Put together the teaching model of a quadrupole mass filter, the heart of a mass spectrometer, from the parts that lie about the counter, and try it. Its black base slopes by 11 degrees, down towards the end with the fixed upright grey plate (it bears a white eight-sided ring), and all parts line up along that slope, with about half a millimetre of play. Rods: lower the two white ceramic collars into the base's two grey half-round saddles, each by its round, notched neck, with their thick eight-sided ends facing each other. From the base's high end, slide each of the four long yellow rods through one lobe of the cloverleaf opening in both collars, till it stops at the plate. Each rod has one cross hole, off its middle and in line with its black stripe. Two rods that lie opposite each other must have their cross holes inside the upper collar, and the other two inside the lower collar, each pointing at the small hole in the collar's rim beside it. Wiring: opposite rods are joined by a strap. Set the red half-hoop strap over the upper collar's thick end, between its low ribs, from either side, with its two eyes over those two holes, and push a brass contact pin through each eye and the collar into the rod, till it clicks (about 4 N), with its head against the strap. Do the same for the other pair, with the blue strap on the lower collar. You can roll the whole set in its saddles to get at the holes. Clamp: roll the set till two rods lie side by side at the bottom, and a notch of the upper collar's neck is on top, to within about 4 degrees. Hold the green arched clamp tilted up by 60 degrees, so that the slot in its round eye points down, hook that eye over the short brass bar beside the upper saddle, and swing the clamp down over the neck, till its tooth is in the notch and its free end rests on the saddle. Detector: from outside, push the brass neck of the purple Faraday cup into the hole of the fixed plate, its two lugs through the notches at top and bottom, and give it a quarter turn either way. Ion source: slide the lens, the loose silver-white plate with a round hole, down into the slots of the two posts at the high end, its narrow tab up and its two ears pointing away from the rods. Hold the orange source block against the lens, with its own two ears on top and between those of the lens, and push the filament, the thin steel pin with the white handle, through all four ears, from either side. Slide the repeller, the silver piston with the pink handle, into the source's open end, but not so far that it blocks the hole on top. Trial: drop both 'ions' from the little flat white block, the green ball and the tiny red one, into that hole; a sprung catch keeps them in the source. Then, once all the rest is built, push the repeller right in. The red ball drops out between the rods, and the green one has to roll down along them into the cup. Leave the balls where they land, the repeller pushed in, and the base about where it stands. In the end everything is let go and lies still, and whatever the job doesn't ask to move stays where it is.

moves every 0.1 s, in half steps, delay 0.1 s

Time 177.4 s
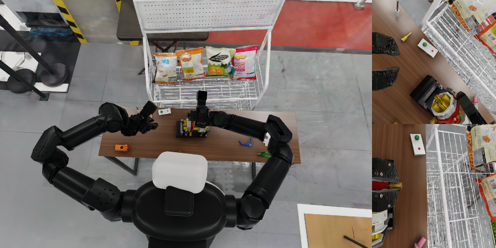C570 R505802375481589541598521500012e590719307 L456787358525589538570510430020e374710293

R502498500
R501498496
R501498496
R501498496
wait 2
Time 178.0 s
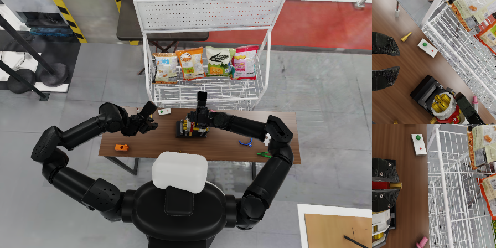C570 R505802374481589541598521500012e590719307 L456787358525589538570510430020e374710293

hold
hold
hold
hold
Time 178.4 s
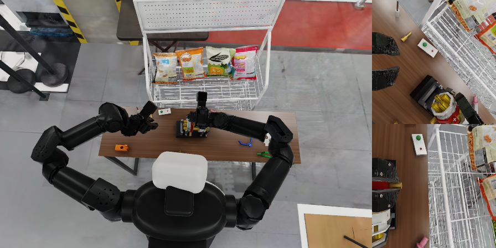C570 R505802374481589541598521500012e590719307 L456787358525589538570510430020e374710293

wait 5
R500500502500498500514
R500500502500498500509
R500500502500500500507
R499500504
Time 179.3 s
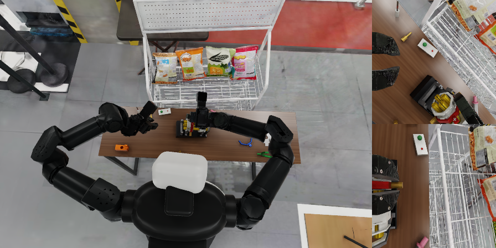C570 R505802373481589541598521501019e590719307 L456787358525589538570510430020e374710293

R499500504
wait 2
R500498506
R500498508
R500498508
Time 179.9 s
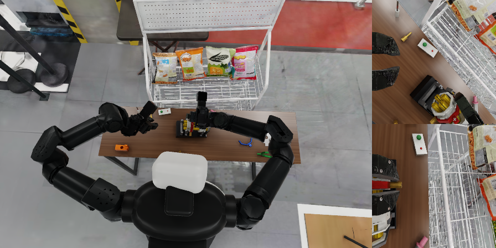C570 R506802374481589541598521500019e590719307 L456787358525589538570510430020e374710293

R498498509
R500498506500502502480
R499496504500502502480
R499498502500500500487
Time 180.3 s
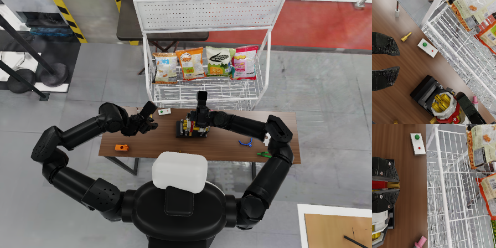C570 R506802375481589541598521500013e590719307 L456787358525589538570510430020e374710293

R499498502500500500489
R499498502500500500489
R500498502500500500489
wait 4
R498498500502500501490
R498500500
R498502499504500499490
R497502497506500499490
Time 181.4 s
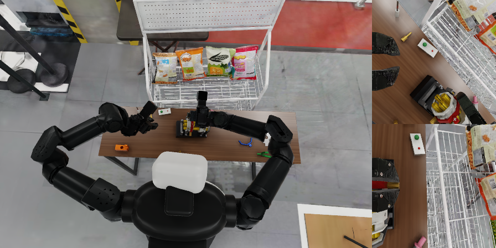C570 R506802375481589542598521500012e590719307 L456787358525589538570510430020e374710293

R497502495
R496506493504500501490
R496506493
R498506490
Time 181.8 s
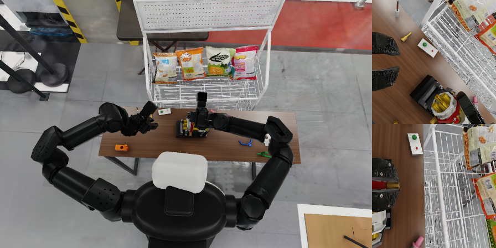C570 R506802376481587545598521500012e590719307 L456787358525589538570510430020e374710293

R498506490
R498506492
R498506492
R498504492
R498504492
R498506492
R498506492
R498506492
R498504492
R498504492
R498504492
R499504494
R499504494
R499504494
R499504494
R499504494
R499504494
R499504496
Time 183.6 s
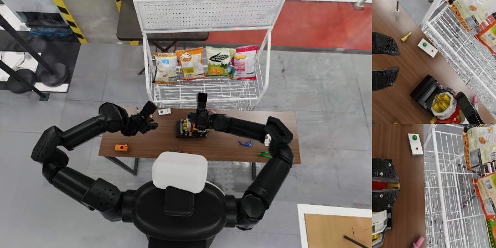C570 R505802375481587546598521500011e591720306 L456787358525589538570510430020e374710293

R499504496
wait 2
R500502500
R501500504
R501500506
R502498508
R503496512
R502496514
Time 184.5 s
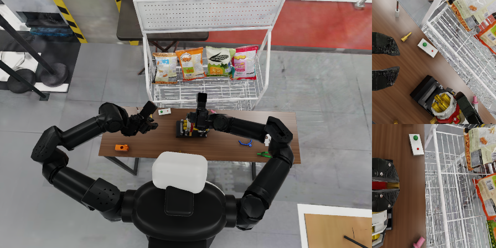C570 R505802375481587545598521501011e591720307 L456787358525589538570510430020e374710293

R503496514
R503496512
R503494512
R503494512
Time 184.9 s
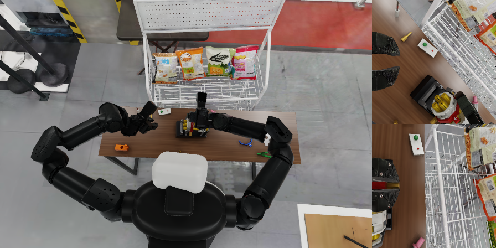C570 R505802375481588544598521501012e590719307 L456787358525589538570510430020e374710293

R503494512
R503494512
R503494512
R502494510
R502496510
R502498508498502500490
R502498508496500501490
R502498508
R501498506496500499490
R501500506
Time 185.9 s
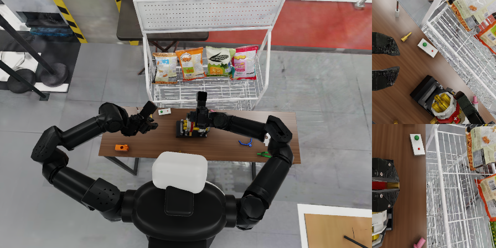C570 R505803375480589542598522501012e590719307 L456787358525589538570510430020e374710293

R501500506496498499490
R501498504
R502498501
R502498500
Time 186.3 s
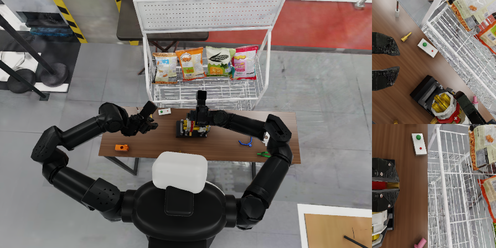C570 R505803375480590539598521501012e589718308 L456787358525589538570510430020e374710293

R501498498
R501500498
R501500496
R500500494
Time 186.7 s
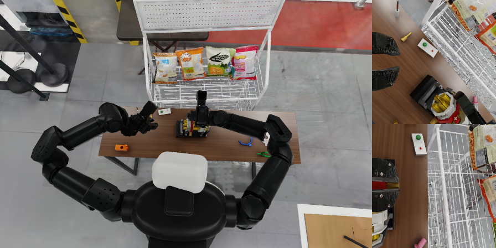C570 R505803375480590540598521501012e589718308 L456787358525589538570510430020e374710293

R500502494
R500500500
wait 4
R500500500500500500514
R500500498500500500509
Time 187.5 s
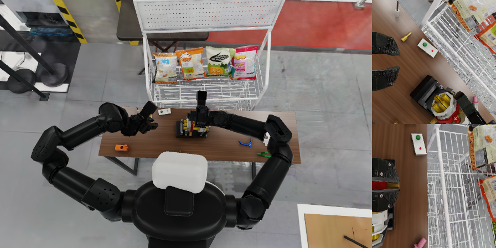C570 R505803375480589540598521501012e589718308 L456787358525589538570510430020e374710293

R500500500500500500507
R499496502
R499496502
R499496502
R499496502
R499496502
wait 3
R507470488
R513442476
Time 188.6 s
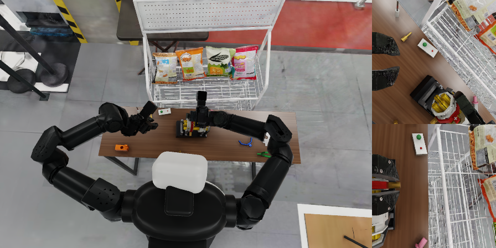C570 R506802374480590540598521501019e591718307 L456787358525589538570510430020e374710293

R513430472507496511500
R513434468512492522500
R519452462513490526480
R516464459514486530480
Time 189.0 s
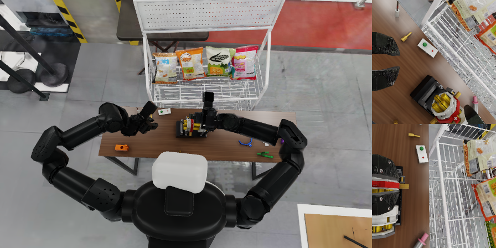C570 R509790368470585544595530505016e601715300 L456787358525589538570510430020e374710293

R510490466510488524487
R505506478506494517500
R498512482505494513500
R501512487504496509500
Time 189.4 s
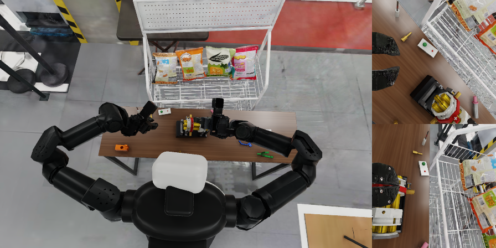C570 R510787363454575547588544515000e610715289 L456787358525589538570510430020e374710293

R502508493
R501504498
hold
hold
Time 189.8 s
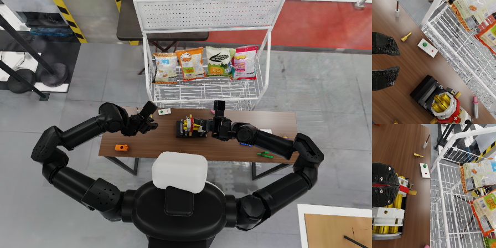C570 R510788362451574547587547517000e612716287 L456787358525589538570510430020e374710293

R499506502
R495510505
R494514508
R497514511
R498512509
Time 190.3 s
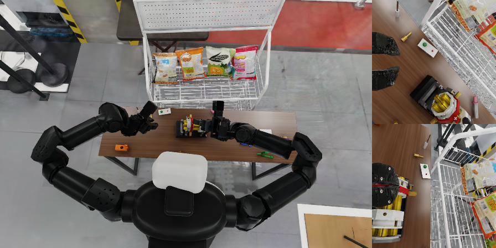C570 R509790362451573547587547517000e611716288 L456787358525589538570510430020e374710293

R498512507
R498514507
R495514505498500500500
R500508500
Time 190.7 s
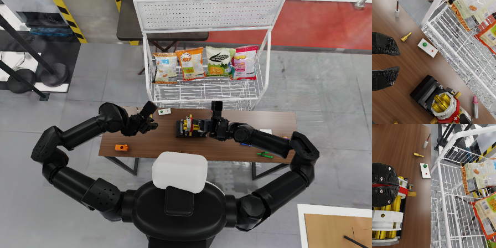C570 R507791363451573547587547517000e610717289 L456787358525589538570510430020e374710293

R502504493
R503504487
R500502484
R501504481
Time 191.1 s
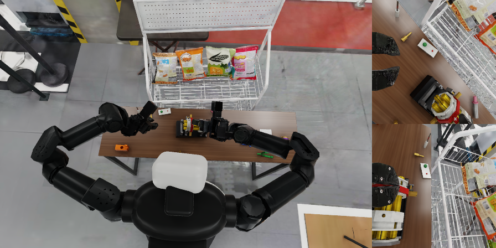C570 R507792362451573547586547517000e610718289 L456787358525589538570510430020e374710293

R501504481
R499506480
R498510478
R498510478
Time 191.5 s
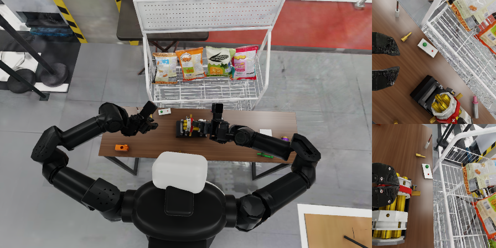C570 R508791360451573547586547517000e611718287 L456787358525589538570510430020e374710293

R498510478
R498510478
R499510480
R499510482
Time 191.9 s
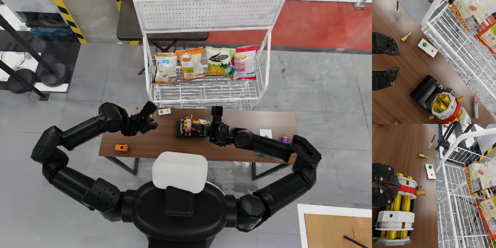C570 R507792357451573547586547517000e612718286 L456787358525589538570510430020e374710293

R499510482
R498510484
R498512484
R498512484
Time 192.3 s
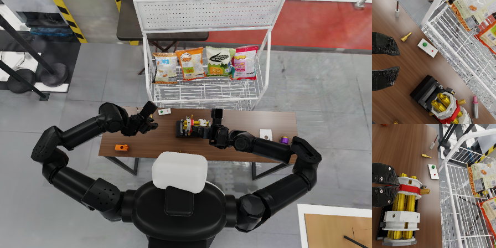C570 R507794354451573547586547517000e612719285 L456787358525589538570510430020e374710293

R499514482
R498514484
R498514484
R498514486
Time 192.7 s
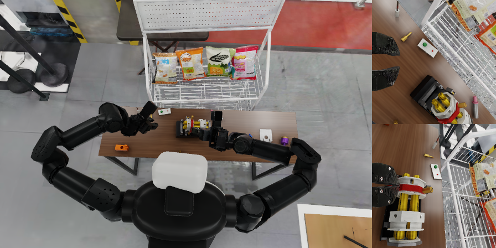C570 R507796352451573547586547517000e612720284 L456787358525589538570510430020e374710293

R498514486
R498516486
R497516486
R497516486
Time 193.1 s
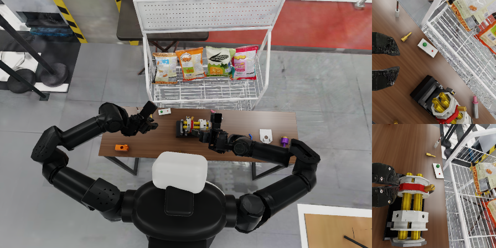C570 R507798350451573547587547517000e612721284 L456787358525589538570510430020e374710293

R495516489
R495516489
R496516491
R498516492
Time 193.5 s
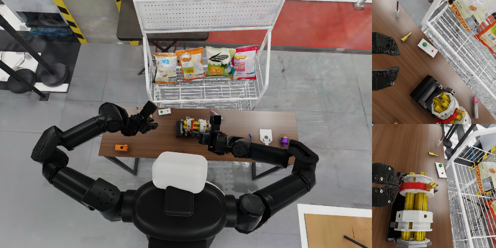C570 R506800348451573547587547517000e612722284 L456787358525589538570510430020e374710293

R499516494
R499516496
R500514498
R502514500
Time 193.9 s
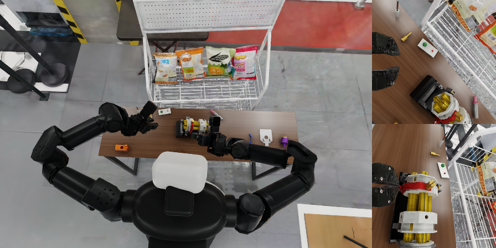C570 R505802347450573547586547517000e611723284 L456787358525589538570510430020e374710293

R502512501
R502508501
R502506501
R504506501
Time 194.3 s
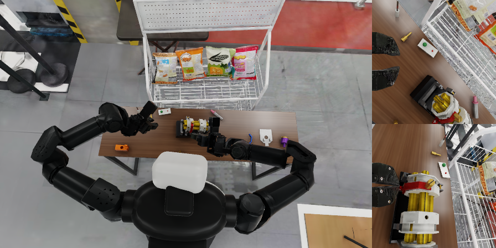C570 R505803347450573546586548517000e611724284 L456787358525589538570510430020e374710293

R504504501
R504504501
R504504501
R504504501
R504504501
R502504501
R502504501
R502504501
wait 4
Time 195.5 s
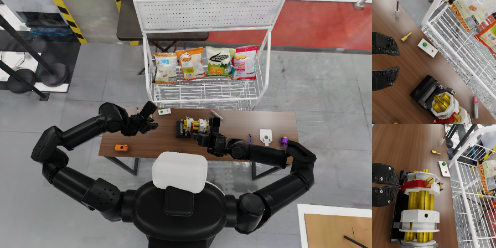C570 R505804347451574546586547517000e612723283 L456787358525589538570510430020e374710293

hold
R514474488
R527448477
R539440474504496499531
R545448474503494497531
R547460476503494495526
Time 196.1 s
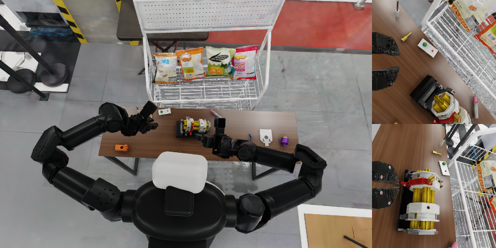C570 R513797343452575546587546517012e617718277 L456787358525589538570510430020e374710293

R549470481505492495510
R559484481504492493500
R568488483504492491500
R537490491503494495500
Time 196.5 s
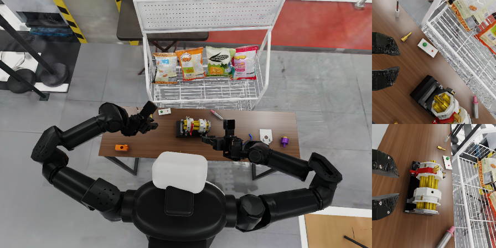C570 R525794338454577545589541522029e622712266 L456787358525589538570510430020e374710293

R538492495503494495500
R553496489504492493500
R572498490505492488500
R544498495502494493500
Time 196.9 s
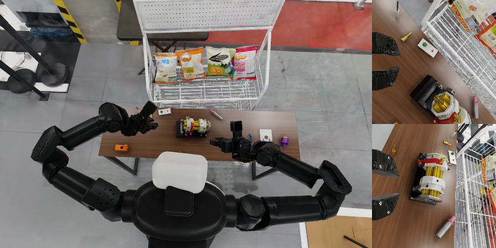C570 R535794336456578544589536527029e624708258 L456787358525589538570510430020e374710293

R545500499504496493500
R559504495506492490500
R574506492503492489500
R545500499502496493500
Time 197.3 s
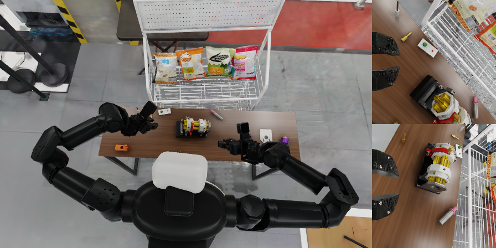C570 R546795333458580543590529533029e625706250 L456787358525589538570510430020e374710293

R545502499504496493500
R558508494503490489500
R576512491503490487500
R545502499504496493500
